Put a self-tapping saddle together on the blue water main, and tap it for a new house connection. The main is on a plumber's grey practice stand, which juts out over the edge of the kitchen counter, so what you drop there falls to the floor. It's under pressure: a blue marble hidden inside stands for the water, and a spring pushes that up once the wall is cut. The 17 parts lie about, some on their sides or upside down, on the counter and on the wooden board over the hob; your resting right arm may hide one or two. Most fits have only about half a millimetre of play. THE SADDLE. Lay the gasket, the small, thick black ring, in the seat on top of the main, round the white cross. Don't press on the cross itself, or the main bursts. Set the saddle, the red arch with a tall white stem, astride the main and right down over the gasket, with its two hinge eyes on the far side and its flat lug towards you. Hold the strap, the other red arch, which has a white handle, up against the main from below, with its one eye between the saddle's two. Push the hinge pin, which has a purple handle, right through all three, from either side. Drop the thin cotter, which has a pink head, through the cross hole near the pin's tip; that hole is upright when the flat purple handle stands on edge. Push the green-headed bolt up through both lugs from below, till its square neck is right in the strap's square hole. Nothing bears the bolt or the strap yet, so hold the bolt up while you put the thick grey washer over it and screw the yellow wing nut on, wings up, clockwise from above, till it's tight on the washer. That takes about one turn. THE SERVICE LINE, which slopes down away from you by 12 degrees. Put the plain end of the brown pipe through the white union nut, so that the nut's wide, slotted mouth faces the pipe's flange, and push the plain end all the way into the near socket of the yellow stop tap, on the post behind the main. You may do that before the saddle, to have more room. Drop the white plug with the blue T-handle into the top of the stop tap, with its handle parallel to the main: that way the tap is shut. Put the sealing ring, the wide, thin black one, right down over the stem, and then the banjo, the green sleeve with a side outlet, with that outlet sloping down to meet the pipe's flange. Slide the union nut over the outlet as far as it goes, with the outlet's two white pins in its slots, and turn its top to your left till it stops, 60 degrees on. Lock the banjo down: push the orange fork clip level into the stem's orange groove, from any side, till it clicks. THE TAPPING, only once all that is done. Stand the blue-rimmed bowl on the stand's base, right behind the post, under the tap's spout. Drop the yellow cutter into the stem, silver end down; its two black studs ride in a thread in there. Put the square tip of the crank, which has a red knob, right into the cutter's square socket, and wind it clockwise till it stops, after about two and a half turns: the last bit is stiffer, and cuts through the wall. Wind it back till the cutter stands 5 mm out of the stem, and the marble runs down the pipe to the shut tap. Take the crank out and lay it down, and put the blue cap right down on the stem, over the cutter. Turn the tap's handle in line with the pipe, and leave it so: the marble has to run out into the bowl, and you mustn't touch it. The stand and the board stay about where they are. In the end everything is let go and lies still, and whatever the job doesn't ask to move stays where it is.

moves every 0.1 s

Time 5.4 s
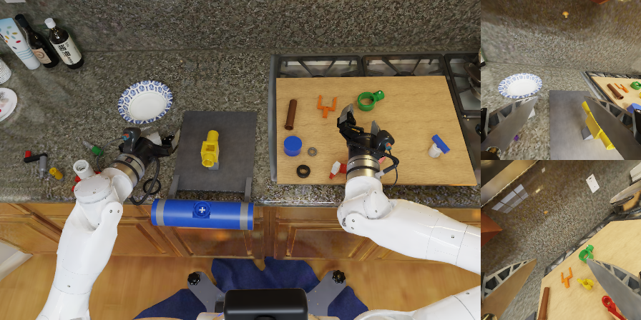C561 R570706399516512598577561480085e618668282 L435713398526539588596483479085e390715263

R503497498495498498500 L493490491494499502500
R505494496490495496500 L487481481489499504500
R507488497492496497500 L483472483491498505500e479448500
R508488497493496498500 L475481487491498505500e478438491
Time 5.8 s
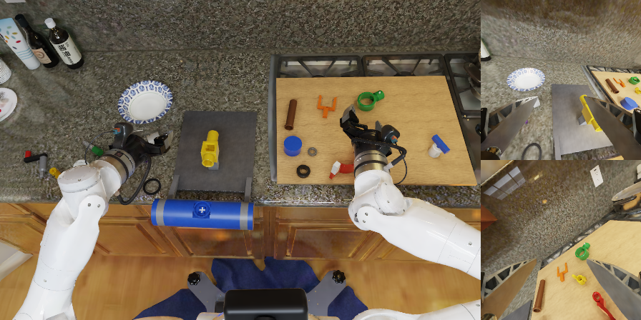C561 R571705397510524597581554478085e621670275 L431706391523552582597484482085e385702263

R507490496491495497500 L466490489490497506500
R509488497491496497500 L465493489489497504500
R509487497492496497500 L464494490489498504500e496415476
R509488497492496497500 L461496490489498504500e503414477
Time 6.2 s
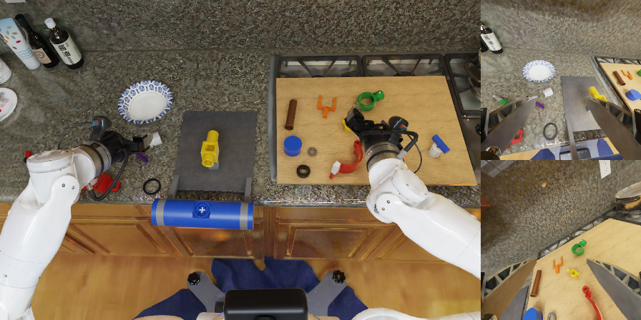C561 R573702396505537593586546477085e623672269 L418703386519565573598487487085e382676257

R509489497492497497500 L459498491489497505500
R506491499495498498500 L474499494493498503500
R506491499495497497500 L475495495494498503500e510468499
R506493497492496496500 L470496491491499503500e518449498
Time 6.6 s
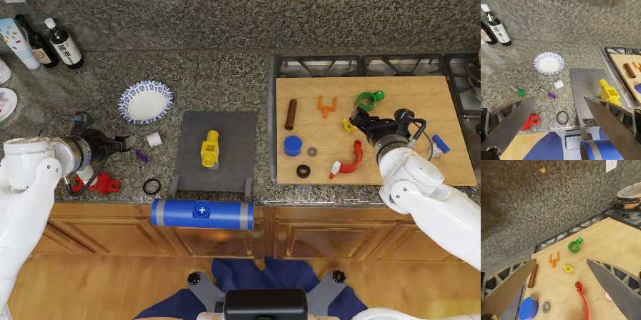C561 R575700394502547588589539477085e623671267 L407702382514574565599491489085e386658255

R508489498492497497500 L459495491489497504500
R505491500495498498500 L470500493492497503500
R505491499494497497500 L471500494493497503500
R506493497491495496500 L468501491490498503500e529460516
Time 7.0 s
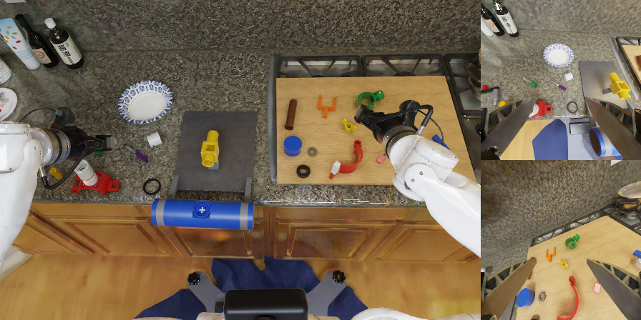C561 R578698393500557582592532478085e622668268 L396701379510583556599494492085e394642258

R508488498491495496500 L460498491488497505500e533460523
R509488496489495495500 L465511497486497506500
R510487495486494494500 L473524503483496506500
R511486495486493494500 L486518504489498504500e527487539
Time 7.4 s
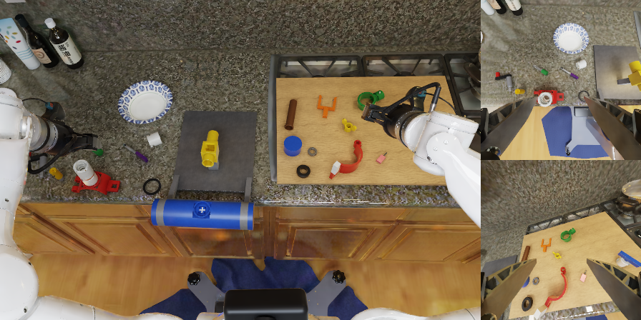C561 R581695390498572569596521482085e620661272 L385706378503592538600499495085e406631272

R511486495486493494500 L491505502497499502500
R512488493486493494500 L495500499
R513489492486493493500 Le513492504
R515493489485494493500 Le517489506
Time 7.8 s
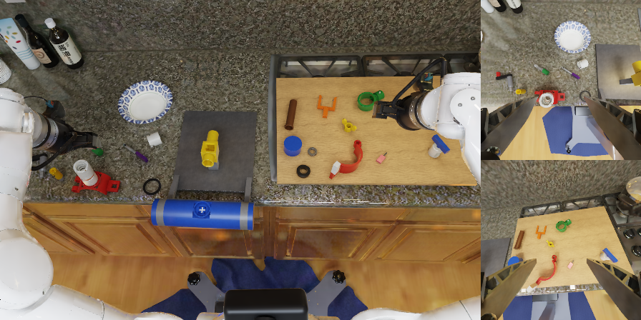C561 R585692386498585552599509490085e614651276 L385706378502593538600499496085e411628276

R513497486489498492500 L495502498
R509498492495499495500 L496503498
R504498497495496499500e407401481 Le513493505
R495504494492494500500e385396487 Le517492507
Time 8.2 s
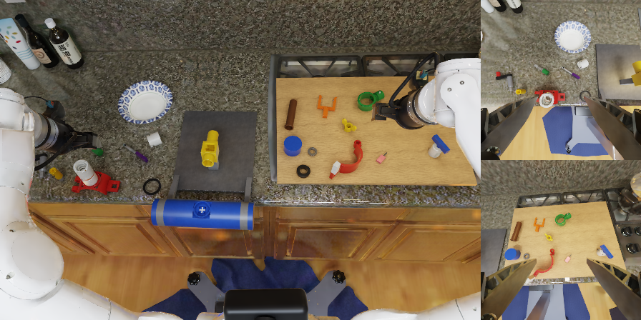C561 R582694385498589545600505494085e605638276 L384706378502593537600499496085e415626278

R503501483490496496500e373401490 L496501498
R506498477492500495500e380420487 L496502498
R500495475495502495500e393440487
R495495478497503495500e412459488 Le515494507
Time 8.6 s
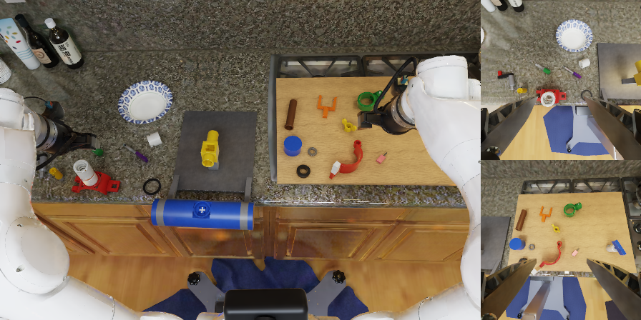C561 R576697381497593538600504498085e579618275 L384706378502593537600499496085e417625279

R492499485499503495500e440479493 Le518493509
R488506493499501497500 L495501497
R486507496 L497501498
R488506497
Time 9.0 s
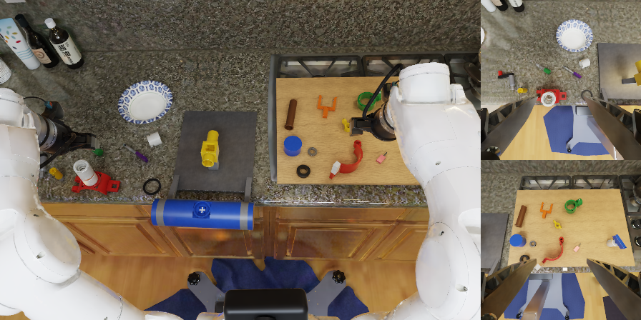C561 R572699378501593537600500497085e563613273 L383706378501593537600500496085e421624282

R490505498e480497500 Le511497505
R491503498e479498500 Le513497507
R494503498 L496501498
R494504498 L497502498
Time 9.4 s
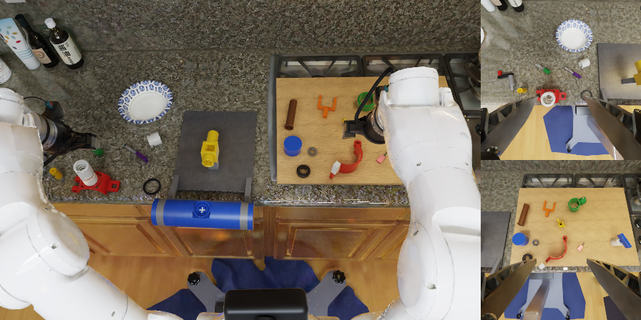C561 R568700377501593537600500497085e557612273 L384706378501593537600500496085e424623284

R494503499
R494503499e484499500
R496502499e486500500 Le508498504
Le508498504
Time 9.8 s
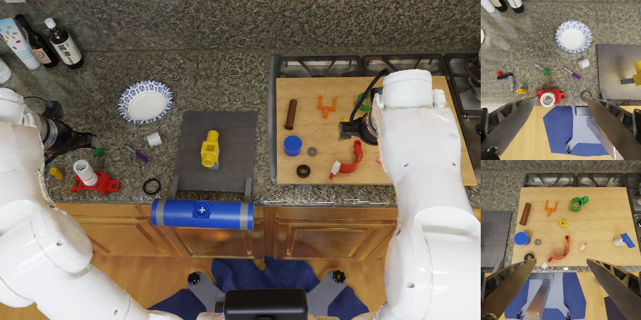C561 R566701377501593537600500497085e553612273 L384706378502593537600500496085e425623284

L498501499
hold
hold
hold
hold
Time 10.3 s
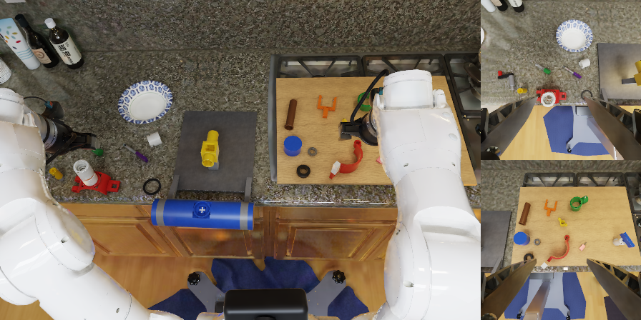C561 R566701377501593537600500497085e554612274 L383706378501593537600500496085e426623285

R495501504500493497460 L507508507500506504473
R491502509500486493460 L514516513499513508473
R486501512500482492468 L522522516498517508485
R486501512500482493488 L521521517499517508500
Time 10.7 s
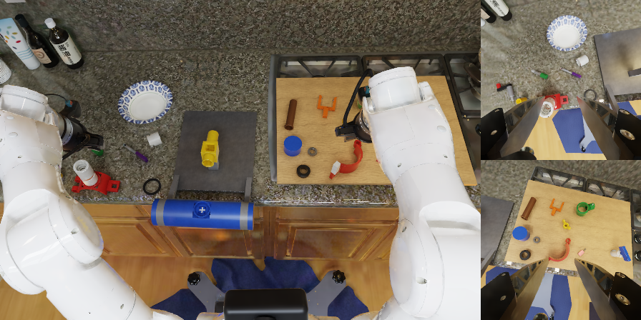C561 R564702380504593537598490516042e556613276 L388712383498593536597510479059e429624289

R486501512500482493500e501503508 L520521517499516508500
R486502511500483493500e496502508 L521521517498516509500
R488502511500483492500 L520521517498516509500
R488502511500482492500 L521521518499517508500
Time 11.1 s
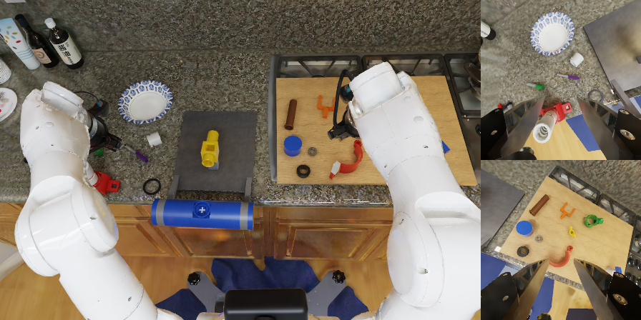C561 R559703384505592538589479540041e556614279 L395720390494593535587522457059e433626295

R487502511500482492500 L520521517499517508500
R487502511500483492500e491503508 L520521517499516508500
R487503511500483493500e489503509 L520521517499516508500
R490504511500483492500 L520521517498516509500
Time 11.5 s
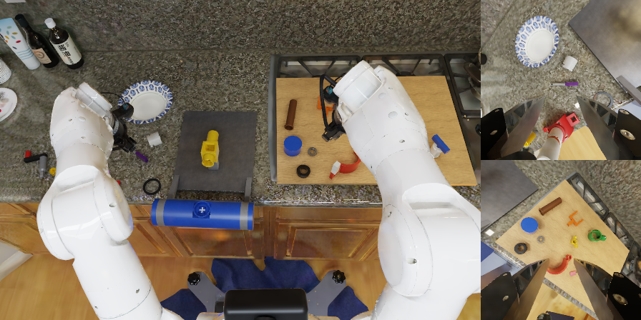C561 R554704388506592539573470561041e554615283 L402729397491593535572531437059e437630301

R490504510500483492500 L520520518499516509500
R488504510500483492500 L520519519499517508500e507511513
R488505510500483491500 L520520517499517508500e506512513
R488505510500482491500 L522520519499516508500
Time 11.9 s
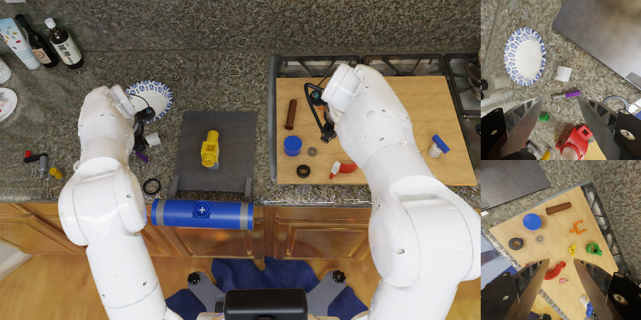C561 R550706392507591541551462577041e552617286 L409737404487593536551537422059e441634306

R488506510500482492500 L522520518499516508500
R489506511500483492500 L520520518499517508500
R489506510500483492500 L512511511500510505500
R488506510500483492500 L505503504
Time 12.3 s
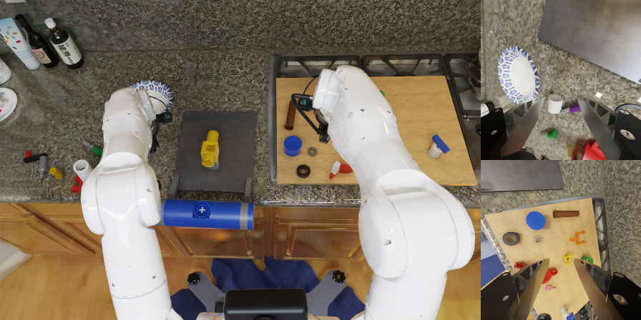C561 R546709396507590542525457587041e550619289 L415743410485592537533540414059e445638311

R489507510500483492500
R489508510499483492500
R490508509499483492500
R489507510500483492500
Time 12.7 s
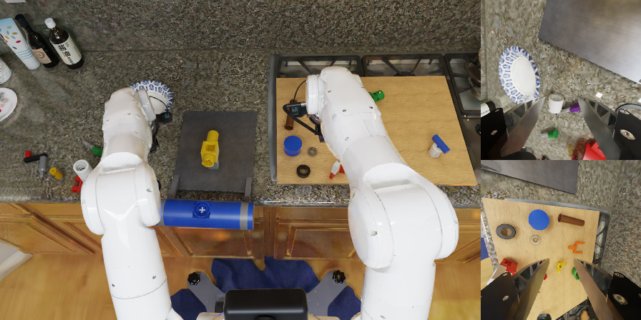C561 R542712400507590543498457590041e547621293 L415743410485592537533540415059e445638311

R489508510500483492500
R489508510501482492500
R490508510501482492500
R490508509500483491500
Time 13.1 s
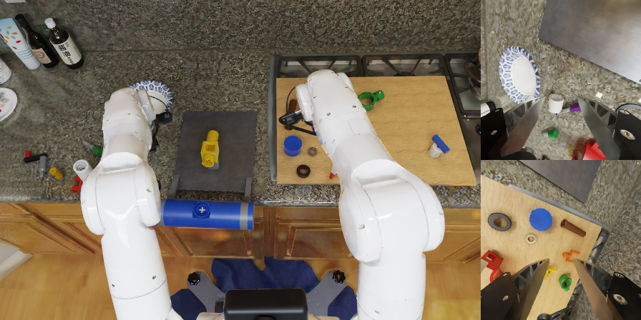C561 R538716403506589545470459586041e544623296 L415742410485592537533540415059e445638311

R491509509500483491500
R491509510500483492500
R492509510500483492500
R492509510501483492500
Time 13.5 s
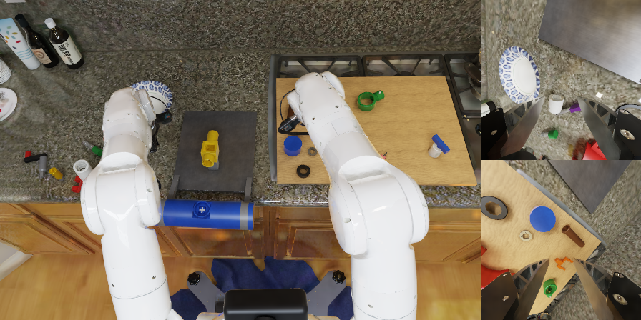C561 R534720406506588546444464575041e542626299 L415742410485592537533540415059e445638311

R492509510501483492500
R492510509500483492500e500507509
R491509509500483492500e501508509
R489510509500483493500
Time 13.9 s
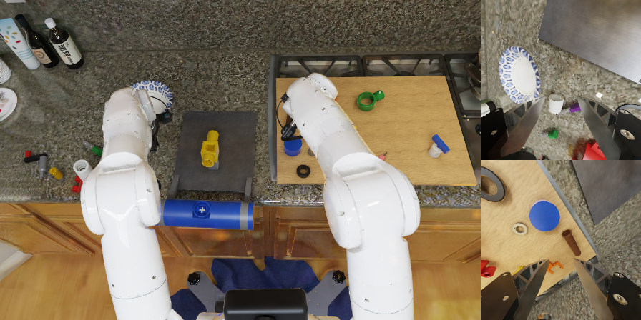C561 R531724410505588547423473558041e540629302 L415742410485592537533540415059e445638311

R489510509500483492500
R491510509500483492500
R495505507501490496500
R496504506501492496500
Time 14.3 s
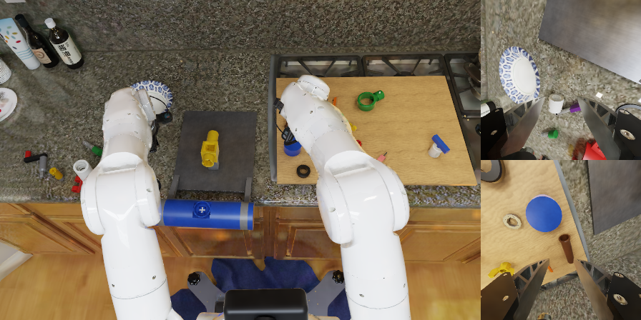C561 R528728412503587548411480542041e539632305 L415742410485592537533540415059e445638311

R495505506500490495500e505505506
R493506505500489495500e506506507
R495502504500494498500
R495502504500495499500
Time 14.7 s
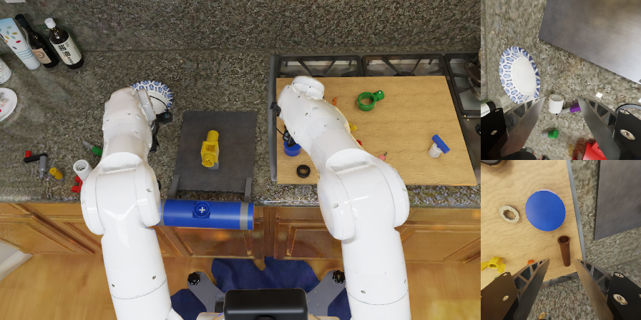C561 R527730414503587548406486531041e540633306 L415742410485592537533540415059e445638311

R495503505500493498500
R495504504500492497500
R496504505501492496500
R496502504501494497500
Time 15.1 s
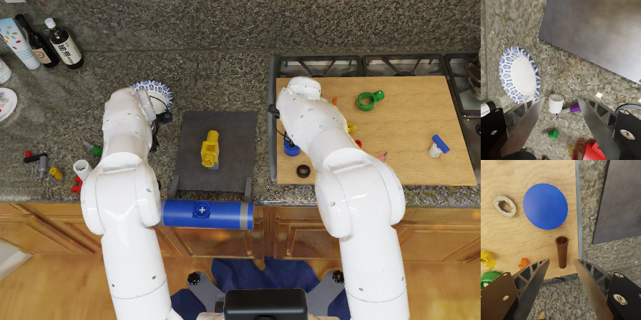C561 R525732415502587549403490521041e539635308 L415742410485592537533540415059e445638311

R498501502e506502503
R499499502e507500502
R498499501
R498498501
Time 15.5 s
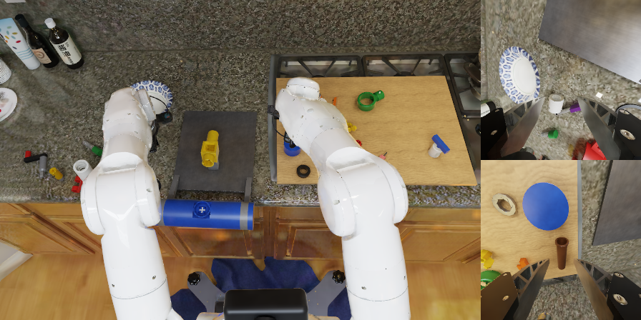C561 R525732415502587549402491520041e540635308 L415742410485592537533540415059e445638311

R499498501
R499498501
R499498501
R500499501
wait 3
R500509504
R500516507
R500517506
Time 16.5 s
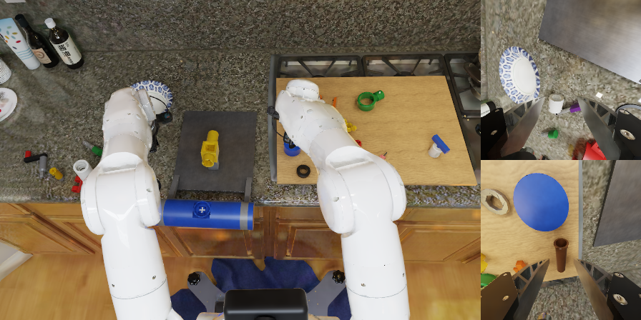C561 R525736417501587549402491520041e540638310 L415742410485592537533540415059e445638311

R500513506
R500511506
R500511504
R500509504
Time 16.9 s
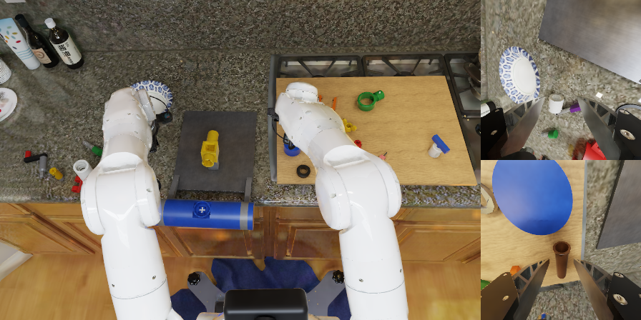C561 R525740419501587549402491520041e540641313 L415742410485592537533540415059e445638311

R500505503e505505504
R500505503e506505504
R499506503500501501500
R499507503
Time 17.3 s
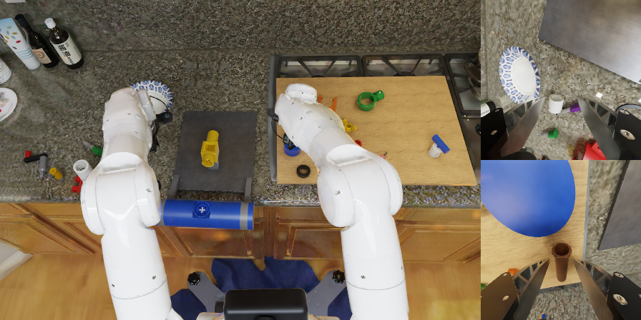C561 R525742420502587549402491520041e542643314 L415742410485592537533540415059e445638311

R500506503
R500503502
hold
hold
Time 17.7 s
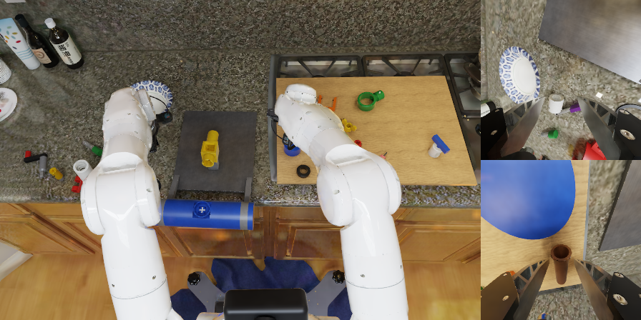C561 R525743420501587549403490520041e542644315 L415742410485592537533540415059e445638311

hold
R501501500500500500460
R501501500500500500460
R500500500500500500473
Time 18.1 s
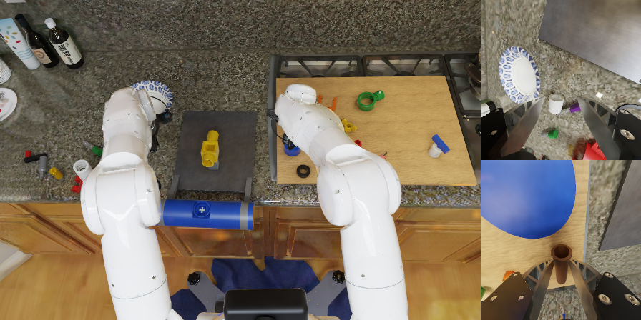C561 R525743421502587549403490520024e542644315 L415742410485592537533540415059e446638311

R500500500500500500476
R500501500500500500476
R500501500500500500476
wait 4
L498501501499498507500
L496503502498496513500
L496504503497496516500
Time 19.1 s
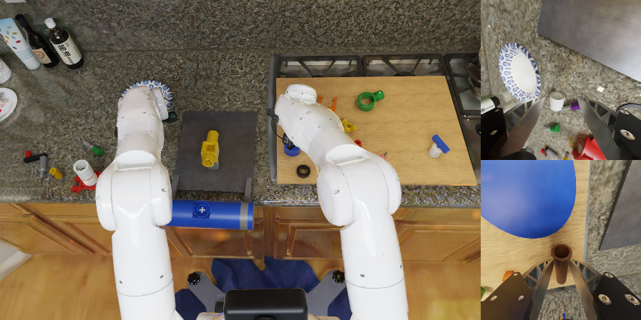C561 R525743421502587549403490520024e542644315 L414743410473590535531542415059e452640313

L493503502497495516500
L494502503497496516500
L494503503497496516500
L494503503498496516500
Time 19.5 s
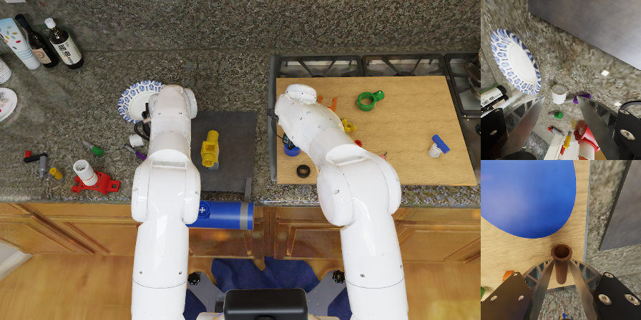C561 R525743421502587549403490520024e542644315 L412744411451582528526545415059e462649317

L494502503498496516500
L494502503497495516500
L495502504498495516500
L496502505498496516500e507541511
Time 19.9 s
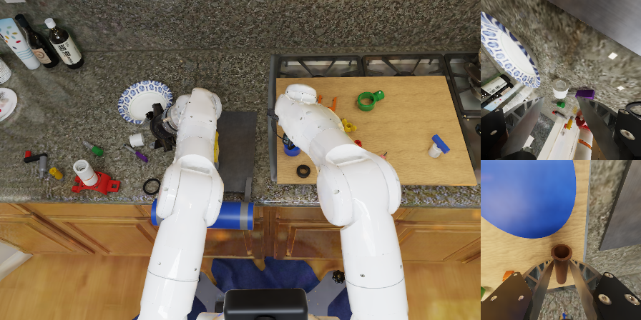C561 R525743421502587549403490520024e542644315 L409745411431569521522547414059e468662321

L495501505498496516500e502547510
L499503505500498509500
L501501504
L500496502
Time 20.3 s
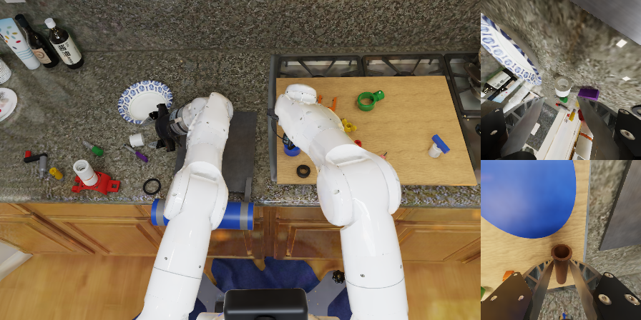C561 R525743421502587549403490520024e542644315 L408746412423562518518548414059e469672324

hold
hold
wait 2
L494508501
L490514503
